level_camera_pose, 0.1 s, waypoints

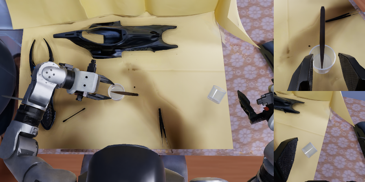R 281 785 128, -28 60 75, 95 4 32, 82. L -73 895 139, 83 54 -15, -21 5 -98, 33. Camera 970, 0 99 15, 100 0 0
R570696282472560575595504532082 L482724285583554485479505402033

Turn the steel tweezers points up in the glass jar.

L483723285583553485478506403032
